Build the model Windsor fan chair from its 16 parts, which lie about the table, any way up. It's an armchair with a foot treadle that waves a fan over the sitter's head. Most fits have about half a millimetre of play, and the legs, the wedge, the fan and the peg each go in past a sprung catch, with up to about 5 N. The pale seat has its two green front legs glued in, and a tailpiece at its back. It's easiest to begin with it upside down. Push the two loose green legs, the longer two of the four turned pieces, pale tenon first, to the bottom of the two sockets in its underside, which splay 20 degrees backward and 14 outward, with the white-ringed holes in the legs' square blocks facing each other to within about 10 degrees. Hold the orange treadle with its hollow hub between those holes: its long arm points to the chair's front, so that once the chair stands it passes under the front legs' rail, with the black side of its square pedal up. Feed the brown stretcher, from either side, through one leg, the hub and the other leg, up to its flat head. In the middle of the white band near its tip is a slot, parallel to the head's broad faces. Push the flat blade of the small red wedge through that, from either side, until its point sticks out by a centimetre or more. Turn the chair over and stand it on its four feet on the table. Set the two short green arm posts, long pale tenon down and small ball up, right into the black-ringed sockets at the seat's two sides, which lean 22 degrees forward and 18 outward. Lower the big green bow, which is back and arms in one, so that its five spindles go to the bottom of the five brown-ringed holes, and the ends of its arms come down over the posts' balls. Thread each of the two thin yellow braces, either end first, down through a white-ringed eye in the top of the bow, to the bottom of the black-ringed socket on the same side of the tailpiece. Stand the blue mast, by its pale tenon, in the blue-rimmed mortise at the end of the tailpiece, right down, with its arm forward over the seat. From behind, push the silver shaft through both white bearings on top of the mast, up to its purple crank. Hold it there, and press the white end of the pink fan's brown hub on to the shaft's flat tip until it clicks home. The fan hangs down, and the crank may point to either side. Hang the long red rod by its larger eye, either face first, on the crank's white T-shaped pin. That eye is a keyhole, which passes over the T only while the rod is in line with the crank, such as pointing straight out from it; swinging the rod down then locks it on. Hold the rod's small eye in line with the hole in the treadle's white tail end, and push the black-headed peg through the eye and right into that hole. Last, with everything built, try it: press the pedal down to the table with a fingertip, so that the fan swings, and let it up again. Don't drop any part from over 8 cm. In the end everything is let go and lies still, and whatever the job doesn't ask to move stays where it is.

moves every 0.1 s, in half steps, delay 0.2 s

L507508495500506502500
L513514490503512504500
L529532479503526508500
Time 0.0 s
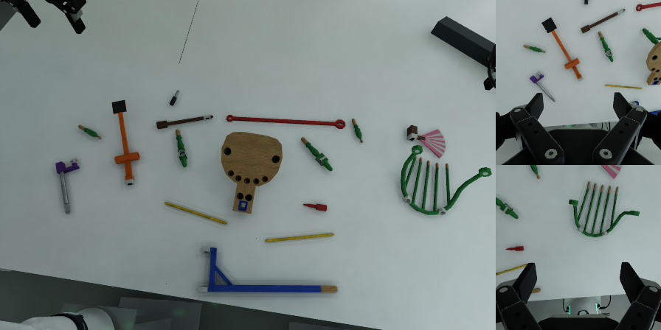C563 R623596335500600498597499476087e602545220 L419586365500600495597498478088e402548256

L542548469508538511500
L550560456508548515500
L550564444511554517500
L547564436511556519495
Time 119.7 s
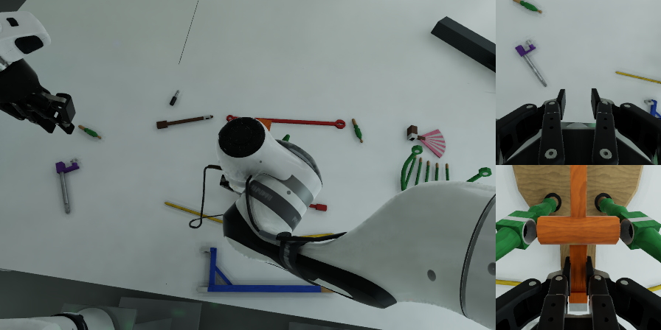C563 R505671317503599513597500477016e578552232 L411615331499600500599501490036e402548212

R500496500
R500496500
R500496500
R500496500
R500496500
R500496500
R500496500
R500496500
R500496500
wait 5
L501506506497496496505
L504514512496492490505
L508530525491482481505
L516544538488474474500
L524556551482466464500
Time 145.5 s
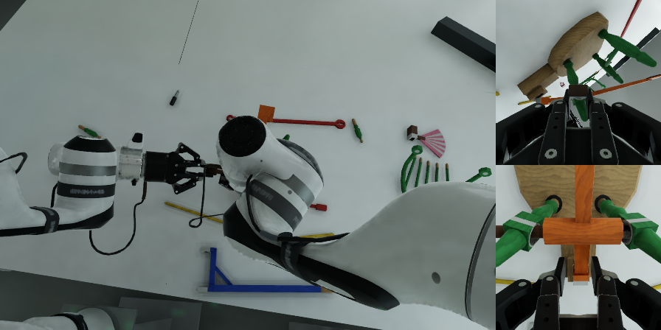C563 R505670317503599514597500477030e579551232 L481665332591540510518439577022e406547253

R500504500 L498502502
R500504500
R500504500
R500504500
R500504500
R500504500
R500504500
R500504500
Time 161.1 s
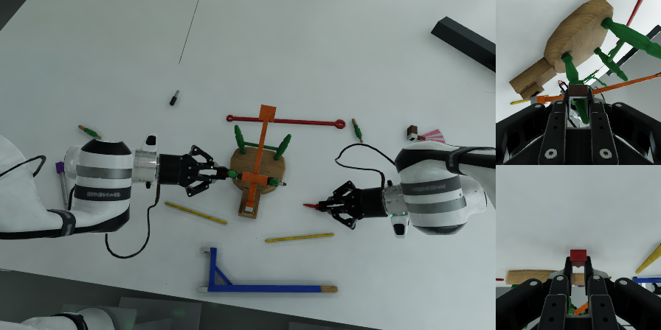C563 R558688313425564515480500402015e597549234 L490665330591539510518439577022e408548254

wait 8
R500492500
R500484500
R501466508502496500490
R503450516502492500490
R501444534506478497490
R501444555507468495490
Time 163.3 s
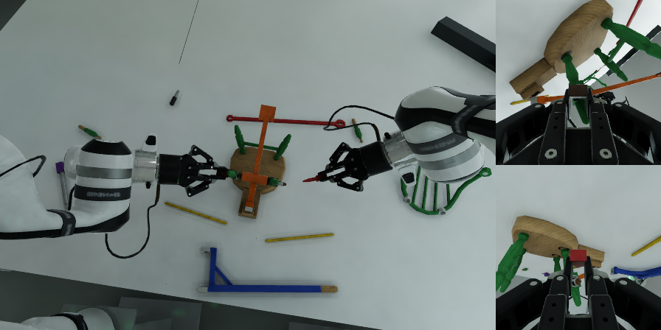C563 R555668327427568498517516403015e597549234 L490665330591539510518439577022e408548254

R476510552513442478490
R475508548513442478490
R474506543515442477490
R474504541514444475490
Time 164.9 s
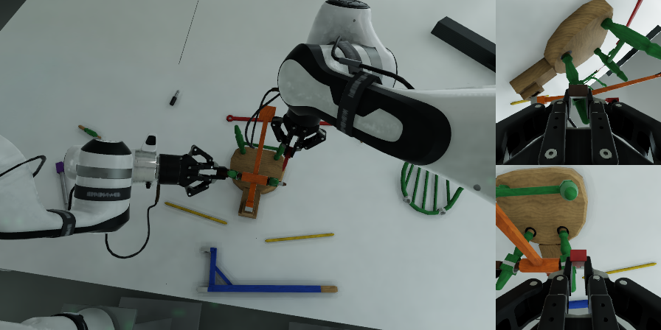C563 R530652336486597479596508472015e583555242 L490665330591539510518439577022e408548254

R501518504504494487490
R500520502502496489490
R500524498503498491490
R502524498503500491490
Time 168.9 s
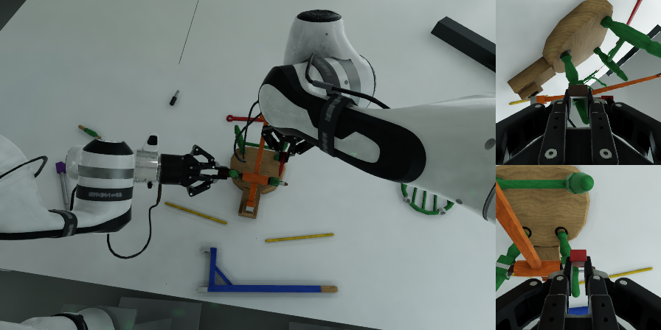C563 R528655334494598481597502477015e581556242 L491665330591539510518439577022e408548253

L504502499
L504502499
R503502495496500501490
R507506491492500503490
R509508491490500504490
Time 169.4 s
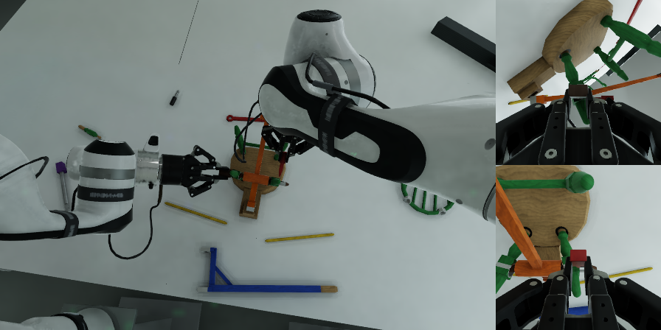C563 R528655334494598481597502478015e581556242 L491665330591539510518439577022e408548253

R507508493489500506490
R503508495489502506490
R498506498493502507490
R494504501495504507490
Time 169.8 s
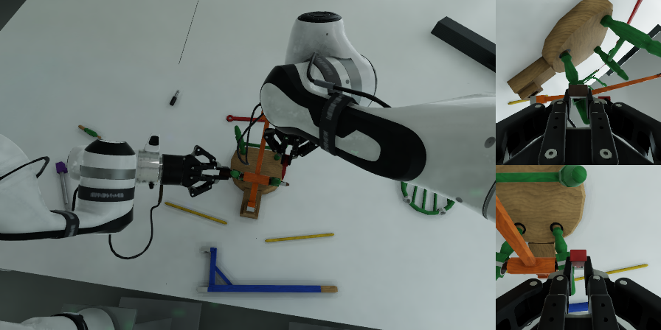C563 R530656332495597478598500479015e581556242 L492665330591539510518439577022e408548253

R492502501497504507490
R490500500497504507490
R490500502497504507490
R494500501497502507490
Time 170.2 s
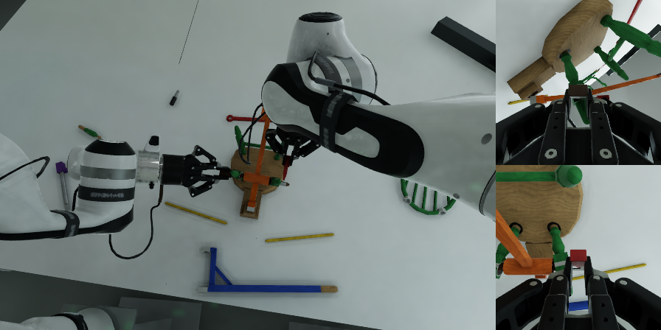C563 R530657332495597476598500479015e581557243 L492665330591539510518439577022e408548254

hold
hold
R500504498
R497504494
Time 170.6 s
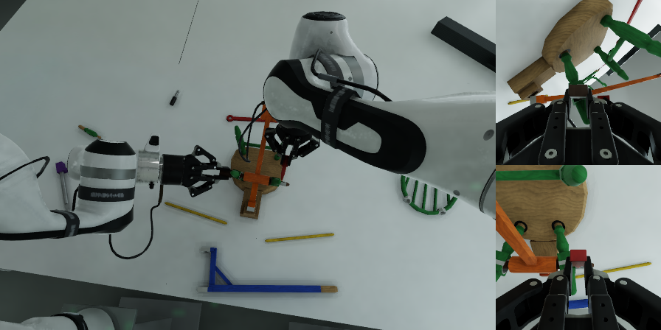C563 R529657332492597475598503478015e581557243 L492665330591539510518439577022e408548254

R497506492
R496506490
R496508488
R496508485
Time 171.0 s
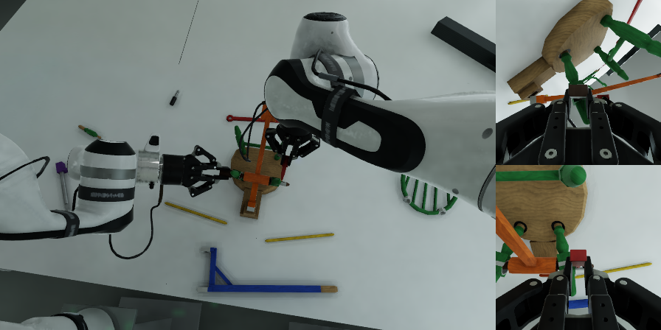C563 R529657332491596475597503478015e581557244 L492665330591539510518439577022e408548254

R495510483
R495510481
R495512481
R495512479
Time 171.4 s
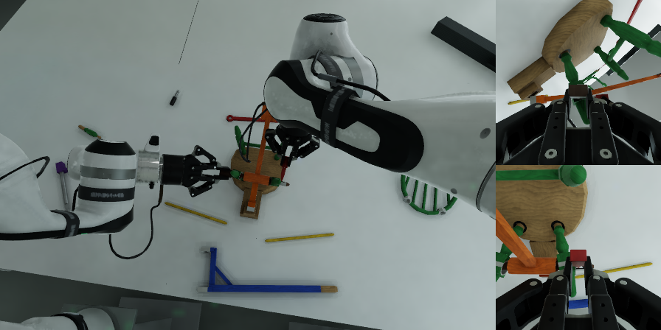C563 R529658332491596474597503478015e581557244 L492665330591539510518439577022e408548254

R495510481
R496514485
R496512485
R496512485
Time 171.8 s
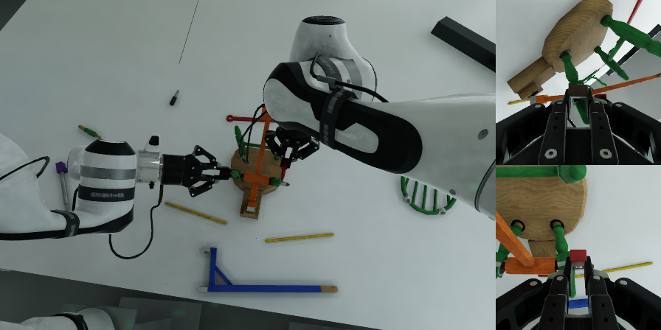C563 R529659331492596474597502478015e581557244 L492665330591539510518439577022e408548254

R493512483
R493512483
R493512483
R494510485
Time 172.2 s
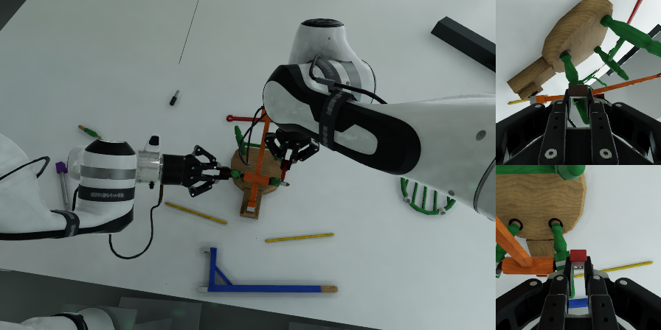C563 R529659331492596473598502478015e581557244 L492665330591539510518439577022e408548254

R494510485
R494508487
R494508487506502501490
R496508486506502501490
R496508486506502501490
R496508486
R494506487
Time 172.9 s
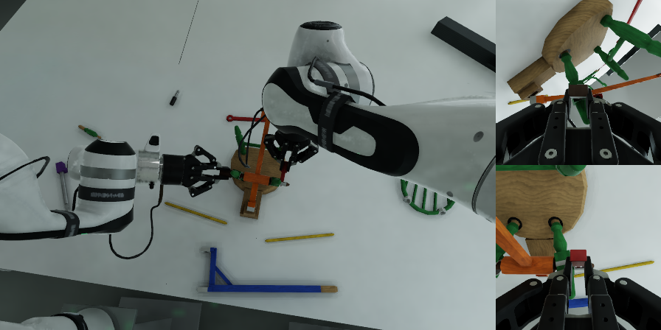C563 R529660330492596473598502478015e581557244 L492665330591539510518439577022e408548254

R494506487
R494506487
R492506489
R492506489
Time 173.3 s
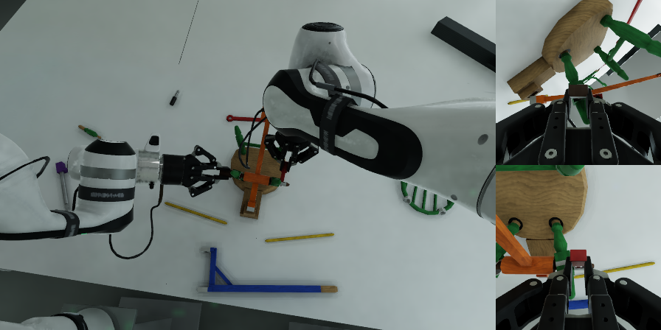C563 R529660330491596474597503478015e581556243 L492665330591539510518439577022e408548254

R493506491
R493506491
R495506493
R495506493
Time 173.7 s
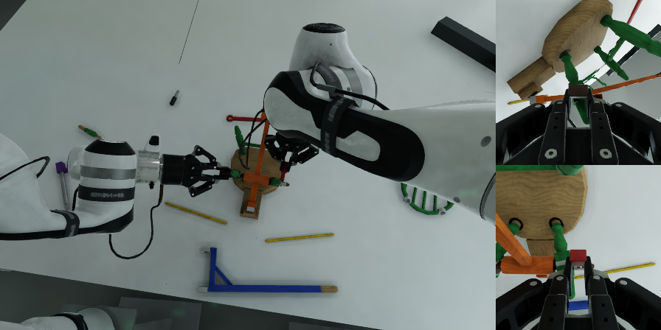C563 R529660330491596475597503478015e581556242 L492665330591539510518439577022e408548254

R497504494
R497504494
R497502494
R497502494
R497502492
R497500492
R497500492
R495498493
R495498493
R493498495
R493498495
R493498495
R491498497
R491498497
R492498499
R492498499
R492498501
R494500501
R494500501
R494500503
R496500503
R496500503
hold
R498498502
hold
R498498500
hold
R498496498
R498496498
R498496498
R498496498
R496496499
R495496497
R493496497
R494496499
R494496499
R492496499
R492498499
R492498501
R492498501
R494500501
R494500503
R494500503
R496500503
hold
R498500502
R498500500
hold
R500500500
R500500498
hold
R500498498
R499498496
R497498496
R497498496
R497498496
R495498497
R495498497
R495498497
R493500497
R493500497
R494500499
R494500499
R494502501
R496502501
R496502501
R496502501
R498502500
R498502500
R500502500
hold
hold
R502502500
R502500498
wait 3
R499498496
hold
hold
R497498496
R498498498
hold
R498498498
R496500501
hold
R498500502
hold
R498502502
R499502504
R501502504
R501502504
R503502504
R503502504
R504502501
R504500501
R504500501
R504500499
R504500499
R504498499
hold
R502498500
hold
R502498498
R500498498
hold
R500498500
R498500500
hold
R498502500
hold
R500502502
hold
R500504502
R502504502
R502504502
R504504501
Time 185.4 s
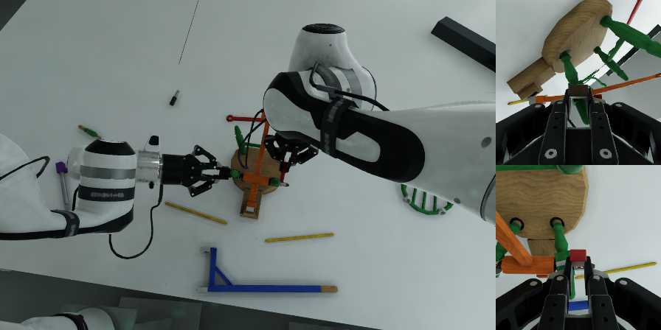C563 R529660329491596475597503477015e582556242 L492665330591539510518439577022e408548254

R504504499
R504504499
R506504499
R506504497
R506502497
R506502497
R500502498
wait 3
R502502498
R504502497
R506502497
R507502495
R507500495
R507500493
R507498493
R507498491
R507498491
R506500489
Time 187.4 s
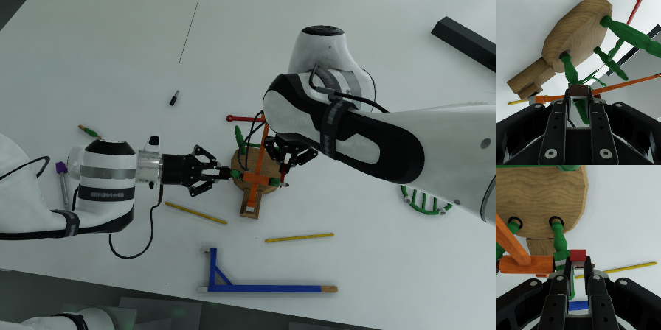C563 R529661329491596475597503477015e582556242 L492665330591539510518439577022e408548254

R504500489
R504500489
R504500489
R505500491
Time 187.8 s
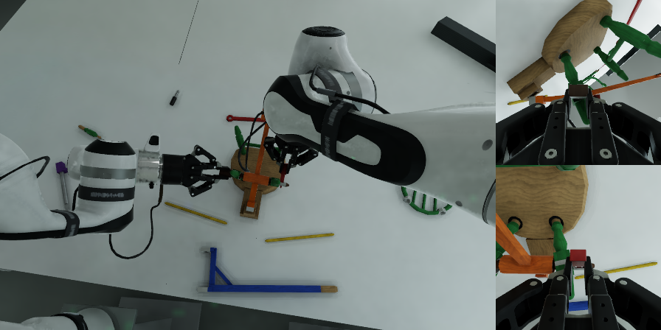C563 R529661328491596475597503477015e582556242 L492665330591539510518439577022e408548254

R505498493
R505498493
R505498493
R505498493
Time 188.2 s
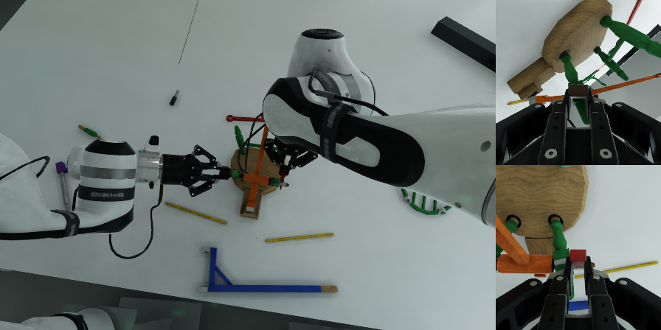C563 R528661328491596475597503477015e582555241 L492665330591539510518439577022e408548254

R505500491
R505500493
R505500493
R505498493
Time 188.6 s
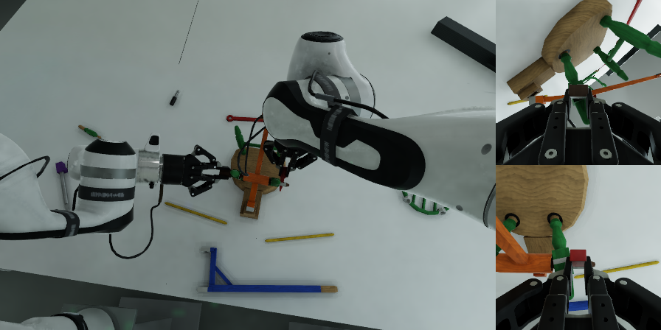C563 R528662327491596475597503477015e582555241 L492665330591539510518439577022e408548254

R505500493
R505500493
R505500493
R505500493
